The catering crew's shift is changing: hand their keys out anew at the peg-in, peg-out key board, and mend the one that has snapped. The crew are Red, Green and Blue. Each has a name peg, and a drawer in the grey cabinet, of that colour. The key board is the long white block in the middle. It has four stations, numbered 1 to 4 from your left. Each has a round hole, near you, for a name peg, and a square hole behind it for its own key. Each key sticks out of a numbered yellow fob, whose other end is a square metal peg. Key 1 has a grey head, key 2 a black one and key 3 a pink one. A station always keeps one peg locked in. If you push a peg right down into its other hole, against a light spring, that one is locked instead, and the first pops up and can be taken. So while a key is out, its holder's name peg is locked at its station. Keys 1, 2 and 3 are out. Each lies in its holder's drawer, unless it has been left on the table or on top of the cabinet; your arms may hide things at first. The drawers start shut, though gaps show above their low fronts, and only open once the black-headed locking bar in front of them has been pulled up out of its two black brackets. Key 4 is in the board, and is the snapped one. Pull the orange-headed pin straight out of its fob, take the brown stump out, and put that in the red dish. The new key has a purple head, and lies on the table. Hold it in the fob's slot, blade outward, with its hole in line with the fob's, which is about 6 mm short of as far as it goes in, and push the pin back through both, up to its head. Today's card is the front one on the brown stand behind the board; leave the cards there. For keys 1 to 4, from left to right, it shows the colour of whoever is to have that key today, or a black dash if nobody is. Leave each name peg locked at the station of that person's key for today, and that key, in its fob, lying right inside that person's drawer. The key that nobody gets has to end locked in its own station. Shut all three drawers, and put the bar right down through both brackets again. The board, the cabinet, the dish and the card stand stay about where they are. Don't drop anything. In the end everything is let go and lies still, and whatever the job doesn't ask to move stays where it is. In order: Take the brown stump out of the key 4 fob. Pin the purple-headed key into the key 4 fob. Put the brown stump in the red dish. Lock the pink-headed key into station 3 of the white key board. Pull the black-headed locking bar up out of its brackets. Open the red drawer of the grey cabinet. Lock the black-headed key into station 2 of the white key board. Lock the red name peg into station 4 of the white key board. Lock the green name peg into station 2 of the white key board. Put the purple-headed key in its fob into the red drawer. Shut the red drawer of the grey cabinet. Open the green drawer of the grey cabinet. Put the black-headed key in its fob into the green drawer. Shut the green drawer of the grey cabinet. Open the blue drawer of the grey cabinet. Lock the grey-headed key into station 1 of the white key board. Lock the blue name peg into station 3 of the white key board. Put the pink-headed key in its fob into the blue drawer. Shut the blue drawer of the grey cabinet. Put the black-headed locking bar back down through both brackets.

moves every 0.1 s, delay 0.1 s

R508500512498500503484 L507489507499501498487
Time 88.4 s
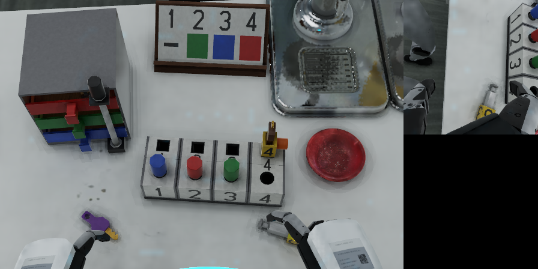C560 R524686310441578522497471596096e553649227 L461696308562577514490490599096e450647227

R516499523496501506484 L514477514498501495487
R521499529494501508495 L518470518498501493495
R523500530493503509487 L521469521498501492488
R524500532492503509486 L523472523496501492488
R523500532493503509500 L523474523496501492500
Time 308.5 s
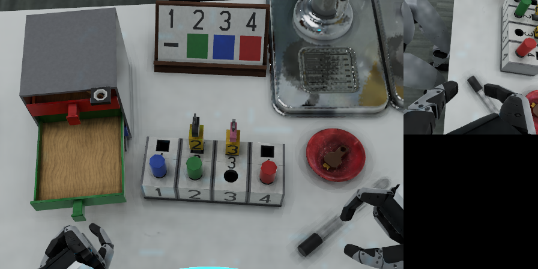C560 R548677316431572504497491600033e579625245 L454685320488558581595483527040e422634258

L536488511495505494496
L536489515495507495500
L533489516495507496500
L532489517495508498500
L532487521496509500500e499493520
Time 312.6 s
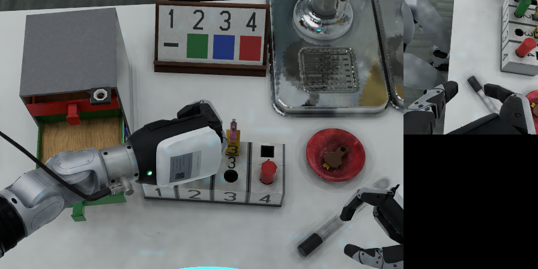C560 R548677316431572504497491600033e579625245 L496672357505565575600501493037e430632292

L498513505
L498513503
L498510501
L499509501e502497505
L500510501e503496506
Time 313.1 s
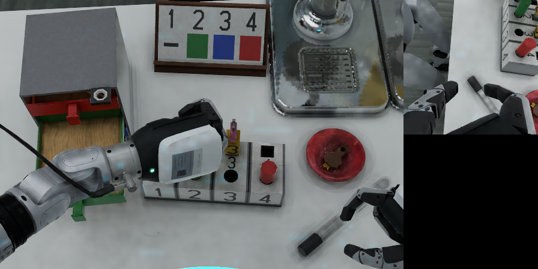C560 R548677316431572504497491600033e579625245 L496675360505565576600501493037e432635294

L500511501
L499510500
L499505500
L499503499
L499503498499500500466
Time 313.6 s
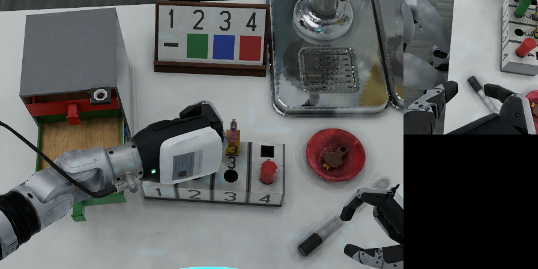C560 R548677316431572504497491600033e579625245 L496678360505565576600501493037e433634295

L500503498499500500466
L500503498499500500495
L499502499499500500495
L499502499499500500495
L500502499
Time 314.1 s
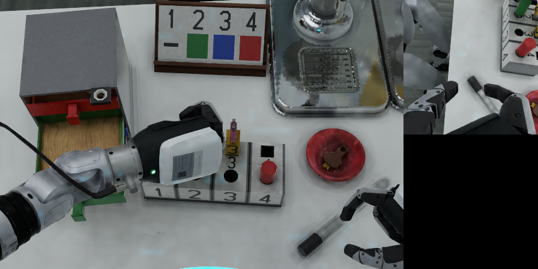C560 R548677316431572504497491600033e579625245 L496678360505565576600501493010e433634295

hold
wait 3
L500499500500500500509
L500496500
L500490500
L501485500
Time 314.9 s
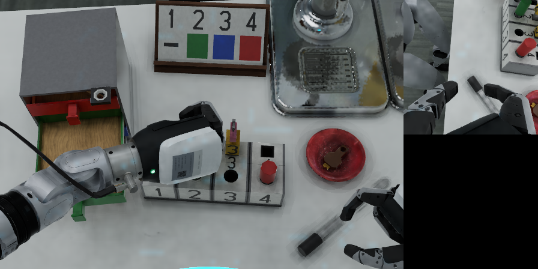C560 R548677316431572504497491600033e579625245 L496678360505565576600501493010e433633295

L501478501
L501473502
L501468502
L501464502
L497472500503496492490e493490492
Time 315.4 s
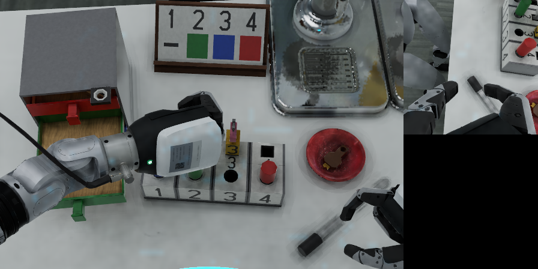C560 R548677316431572504497491600033e579625245 L496670360504567574600502492010e431629295

L495481497504492484495
L494486497505489478495
L492487497505488478495
L491483499505487479495
L490480500505486479495
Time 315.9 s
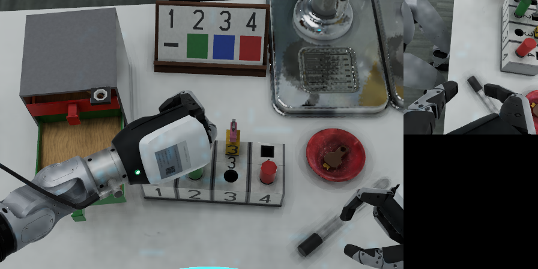C560 R548677316431572504497491600033e579625245 L493667357508566575599484504010e428630290

L490481500504485479495
L490484499503485479495
L490484499502485479495
L489485498501485480495
L488486498500485480495
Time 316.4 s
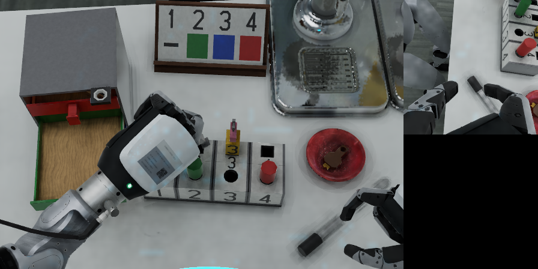C560 R548677316431572504497491600033e579625245 L488665356510565576584454528010e427638284

L487488497499485481495
L487489497499485481495
L486490496498485481495
L486491496497486482495
L485492495496486482495
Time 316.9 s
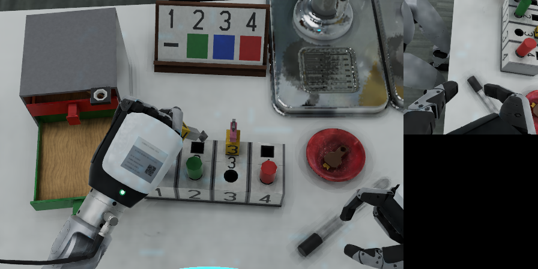C560 R548677316431572504497491600033e579625245 L483664355510568573563439548010e429644280

L485493495496486482495
L485493495496486482495
L484494494495486482495
L484495494494486482495
L484495494494487482495
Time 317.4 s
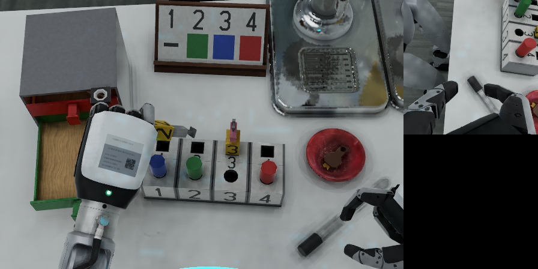C560 R548677316431572504497491600033e579625245 L475666353512574566530434569010e431649276

L483496494494487482495
L482497494493487482495
L482498494493487482495
L481499495493487482495
L481500494493487482495e505508490
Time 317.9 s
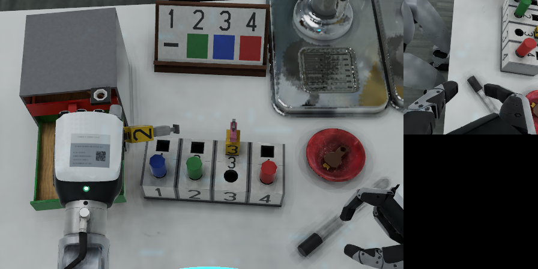C560 R548677316431572504497491600033e579625245 L467668351519580557498443582010e432651274

L480500494493487482495e504508488
L479499495493488483495
L479497497494488484495
L478500496493488483495
L477502495492488482495e503505491
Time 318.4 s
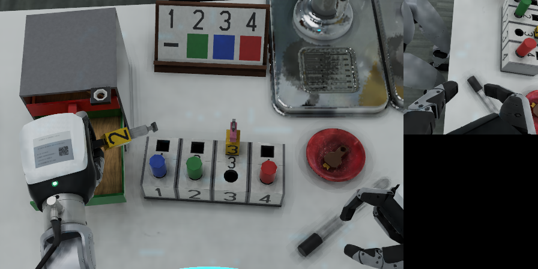C560 R548677316431572504497491600033e579625245 L458671349530583547469461587010e433653271

L477503495492488482495e504506490
L478501496494489484495
L480499498495491488495
L483500497496492490495
L488499498498495494495
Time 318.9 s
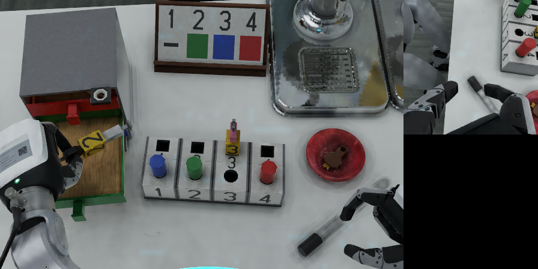C560 R548677316431572504497491600033e579625245 L449675347543580541448486584010e434654269

L489498499499495496495
L489499499499496496495e505505496
L490500498498496496495e506506496
L487498499499496497495
L485495500500495498495
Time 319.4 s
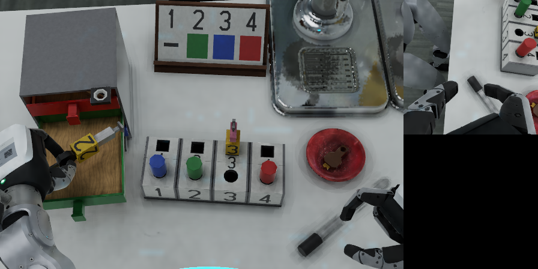C560 R548677316431572504497491600033e579625245 L447677347550578538442497581010e435655268

L488498499499495497495
L493499498499497498495
L495498499
L496496500
L496496500
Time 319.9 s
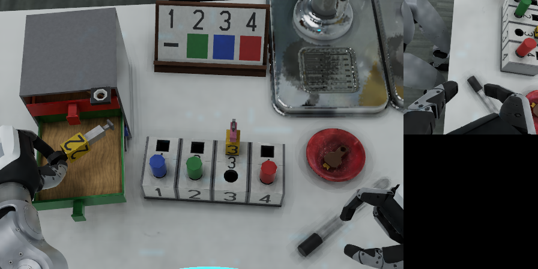C560 R548677316431572504497491600033e579625245 L444677347552576538439502579010e435656268

L497496500
L497496500
L497496500
L498497500
hold
hold
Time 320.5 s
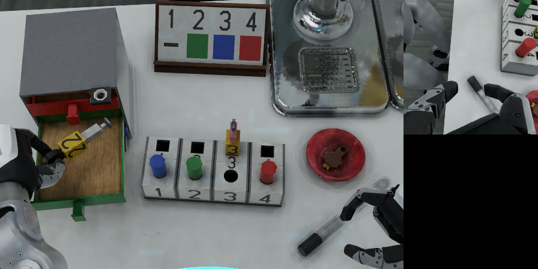C560 R548677316431572504497491600033e579625245 L443676347551577540438500578010e435656268

hold
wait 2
L503501505
L506502510500498500495
L503512509
L499520504498499500495
